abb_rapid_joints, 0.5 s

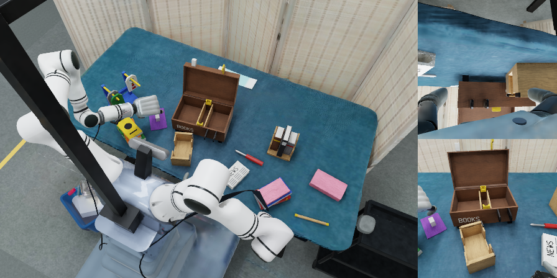R joints 2 -104 31 -58 -12 -73 -238, 213 -107 62, 81 30 -50, -35 94 0, 97, tips -5 68 144, -12 154 151, -15 87 76, -34 78 72, -51 80 66. L joints -56 -81 21 -103 54 73 66, 376 222 74, 18 16 -97, 70 -72 1, 48, tips 4 86 131, 20 130 151, 21 87 84, 37 78 73, 54 80 67. Camera -237 -341 1155, 48 22 -85, 42 -91 1
T_ROB_R: MoveAbsJ [1.6,-103.8,30.9,-57.8,-12.0,-73.0,-238.3], vmax, fine, tool0;
T_ROB_R: g_MoveTo 97.2;
T_ROB_R: Set_thumb [-4.9,68.4,144.2];
T_ROB_R: Set_index [-11.6,154.1,151.5];
T_ROB_R: Set_middle [-15.4,86.7,76.4];
T_ROB_R: Set_ring [-34.2,78.5,72.4];
T_ROB_R: Set_little [-51.5,80.4,66.3];
T_ROB_L: MoveAbsJ [-56.5,-80.9,20.7,-103.5,53.9,72.8,66.0], vmax, fine, tool0;
T_ROB_L: g_MoveTo 48.5;
T_ROB_L: Set_thumb [3.5,86.2,131.1];
T_ROB_L: Set_index [20.1,129.5,150.9];
T_ROB_L: Set_middle [21.2,86.7,83.8];
T_ROB_L: Set_ring [37.0,77.7,72.6];
T_ROB_L: Set_little [54.3,79.9,67.2];

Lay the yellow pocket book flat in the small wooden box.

T_ROB_R: MoveAbsJ [1.5,-103.8,31.0,-57.8,-12.0,-73.1,-238.3], vmax, fine, tool0;
T_ROB_R: g_MoveTo 104.0;
T_ROB_R: Set_thumb [-4.9,68.7,144.0];
T_ROB_R: Set_index [-11.7,153.7,151.5];
T_ROB_L: MoveAbsJ [-50.3,-74.8,20.7,-116.3,52.3,78.8,64.8], vmax, fine, tool0;
T_ROB_L: g_MoveTo 75.0;
T_ROB_L: Set_thumb [4.5,81.3,135.6];
T_ROB_L: Set_index [19.3,136.4,151.4];
